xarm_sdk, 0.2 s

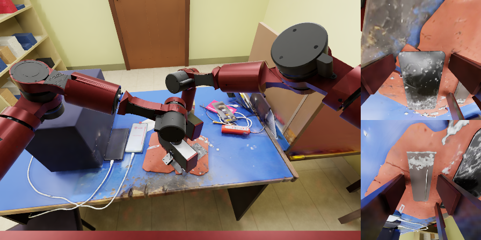R 543 14 24, -14 16 -98, -76 -65 0, 48. L 430 21 21, 0 0 -100, 77 64 0, 81. Base. Camera 94 -1 605, 70 1 -71, 0 -100 -2
right.set_servo_cartesian([543.2, 14.1, 23.6, 179.8, 12.3, -49.6])
right.set_gripper_position(441)
left.set_servo_cartesian([430.0, 20.9, 21.1, -179.9, -0.3, 129.5])
left.set_gripper_position(749)
base.move(0.0, 0.0, 0.0)

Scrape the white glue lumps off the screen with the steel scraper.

right.set_servo_cartesian([543.0, 14.2, 23.8, 179.7, 12.3, -49.5])
right.set_gripper_position(427)
left.set_servo_cartesian([429.9, 21.1, 21.2, -179.9, -0.4, 129.6])
left.set_gripper_position(743)
base.move(-0.2, -0.1, 0.0)
